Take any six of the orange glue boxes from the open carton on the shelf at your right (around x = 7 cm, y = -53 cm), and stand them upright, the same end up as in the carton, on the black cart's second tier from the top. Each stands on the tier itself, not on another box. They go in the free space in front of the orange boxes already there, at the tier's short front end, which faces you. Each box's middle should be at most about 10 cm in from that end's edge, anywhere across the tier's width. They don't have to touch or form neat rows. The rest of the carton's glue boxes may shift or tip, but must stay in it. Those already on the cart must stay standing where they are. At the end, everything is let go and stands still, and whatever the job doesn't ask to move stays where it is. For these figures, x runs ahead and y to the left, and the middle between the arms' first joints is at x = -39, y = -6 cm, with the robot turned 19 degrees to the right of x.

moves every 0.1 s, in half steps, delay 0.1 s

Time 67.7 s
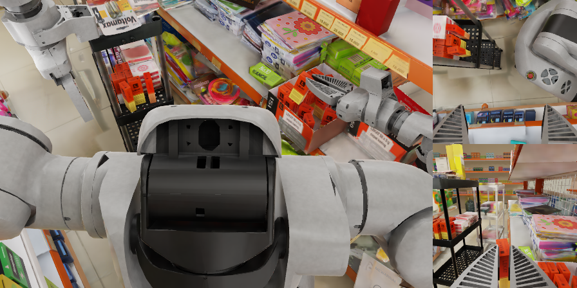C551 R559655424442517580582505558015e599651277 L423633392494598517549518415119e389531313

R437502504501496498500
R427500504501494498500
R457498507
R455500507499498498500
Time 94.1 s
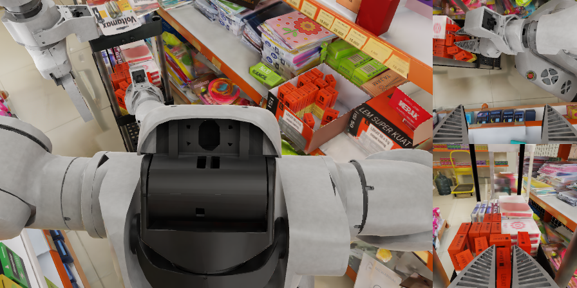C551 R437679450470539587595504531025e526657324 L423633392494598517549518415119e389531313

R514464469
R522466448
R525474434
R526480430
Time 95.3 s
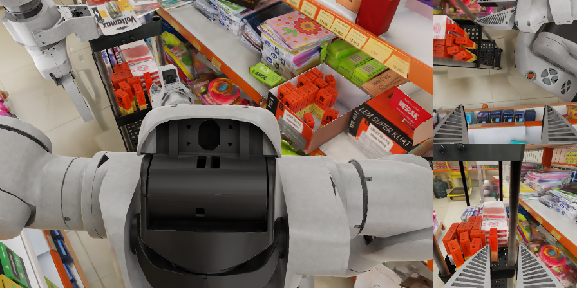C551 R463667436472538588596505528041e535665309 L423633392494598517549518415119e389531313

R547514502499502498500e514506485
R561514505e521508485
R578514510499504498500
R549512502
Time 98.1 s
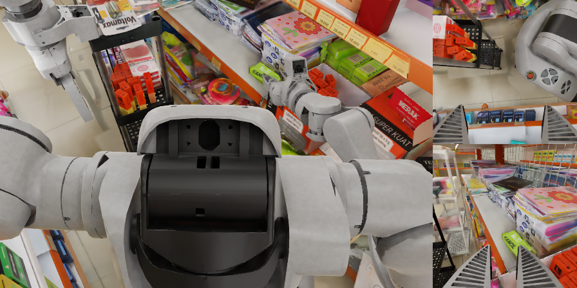C551 R542673450484538591599504516041e577666304 L423633392494598517549518415119e389531313

R543512503498502499500
R558510507
R570512510498504499500
R568514507
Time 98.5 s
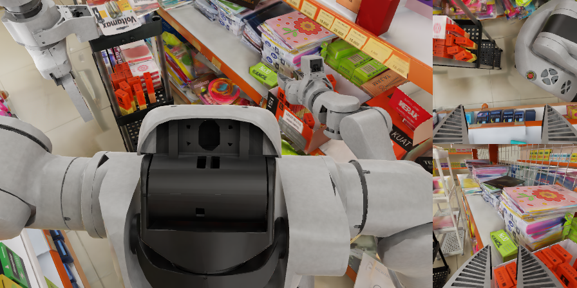C551 R553674452485538591599504514041e583664303 L423633392494598517549518415119e389531313

R568514507500504500500
R563514506
R564516506
R574514509498504499500
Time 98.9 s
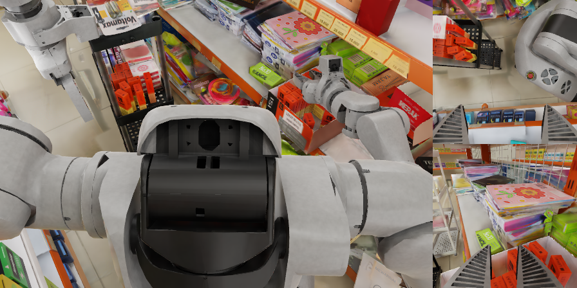C551 R565675454486538591599505513041e587662303 L423633392494598517549518415119e389531313

R564512508e512494501
R554510506
R554508508501504498500
R552506507
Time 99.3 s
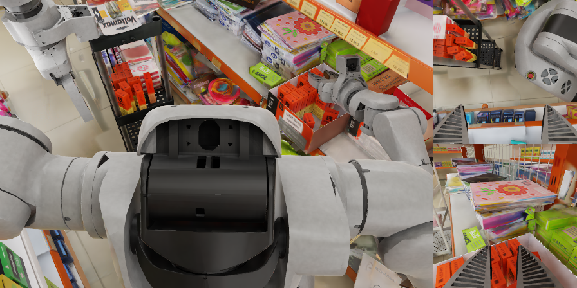C551 R577677456488539592599505511041e590661303 L423633392494598517549518415119e389531313

R540508504
R532506502
R527506501
R524506502
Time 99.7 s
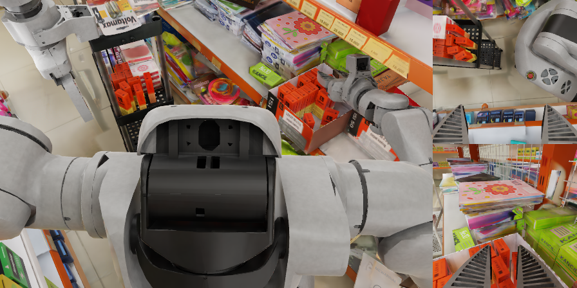C551 R582677457489538592599505510041e592660303 L423633392494598517549518415119e389531313

R522506502
R520504501501502498500
R520502501
R518502501
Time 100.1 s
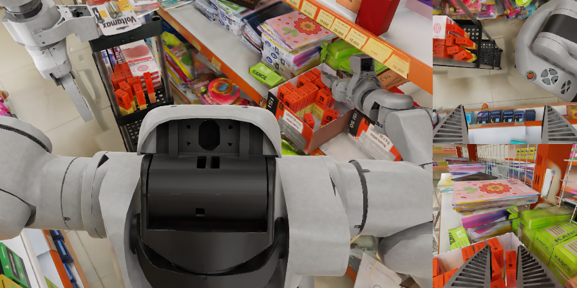C551 R585678458489538592599505510041e593659303 L423633392494598517549518415119e389531313

R516504500
R516504500498502499500
R515502500
R508500500
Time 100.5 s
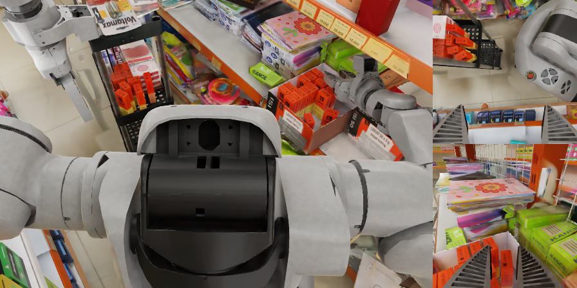C551 R588678458490539592599504509041e593659303 L423633392494598517549518415119e389531313

hold
hold
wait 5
R499510512500500500486
R498518522500502500486
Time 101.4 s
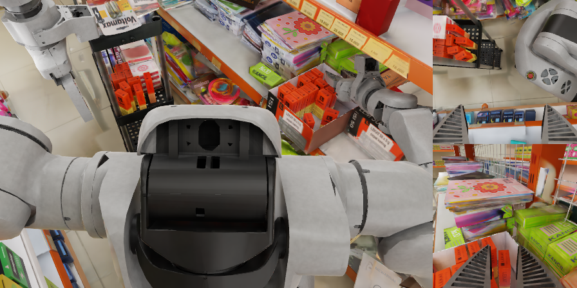C551 R589679459490539591600505509034e593659304 L423633392494598517549518415119e389531313

R494516523502500499494
R500506516
R497510510
R494514507
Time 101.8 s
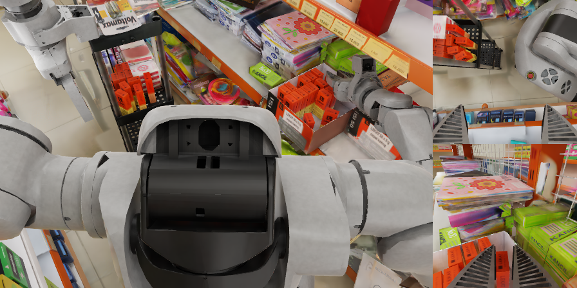C551 R588682462491539592600504508027e593659306 L423633392494598517549518415119e389531313

R495514505
R495506503
R497506503
R497510505
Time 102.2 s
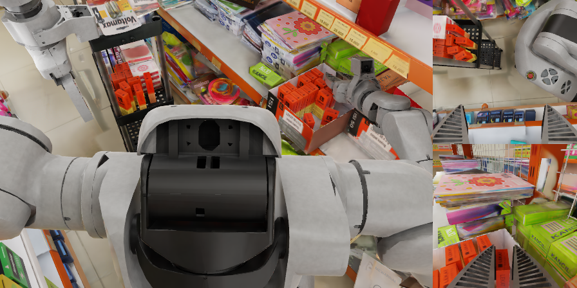C551 R589684462491539592600504508027e592659306 L423633392494598517549518415119e389531313

R497510505
R497508503
R497508503
R498506501
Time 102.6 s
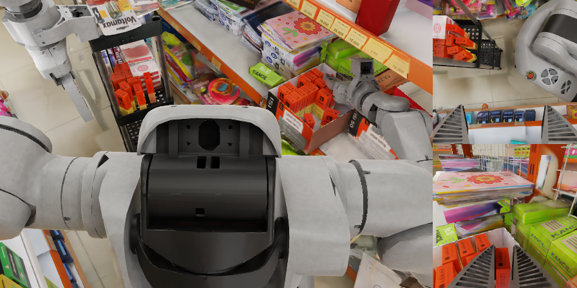C551 R589685463491539592600504508027e592659306 L423633392494598517549518415119e389531313

R496504501
R496502501
R496502501
R496502501
R494502500
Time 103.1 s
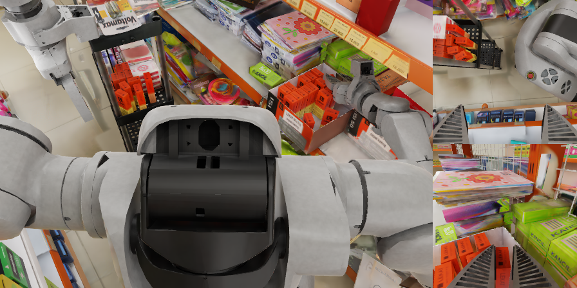C551 R589685463491539592600504508027e592659307 L423633392494598517549518415119e389531313

R496502501
hold
hold
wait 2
R501502498498500499485
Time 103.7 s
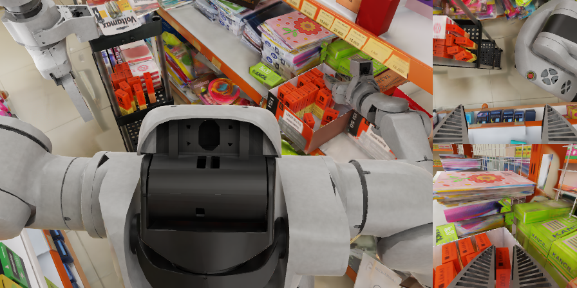C551 R589685463491538592600504509027e592659307 L423633392494598517549518415119e389531313

R501502498498500499485
R500500500500500500493
hold
R498478499
